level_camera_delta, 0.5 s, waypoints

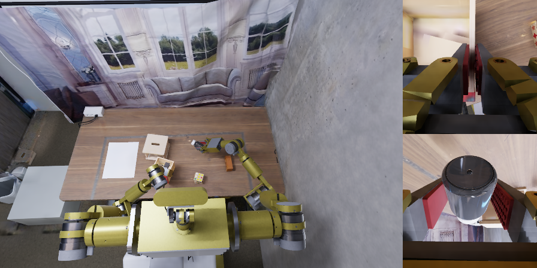R 3 1377 752, -66 68 32, -44 0 -90, 44. L -185 1332 538, 10 94 33, 95 0 -30, 5. Camera 1482, 1 85 52, 100 -1 0

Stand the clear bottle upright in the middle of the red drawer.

R583410472523508548487 L625529554502587499495
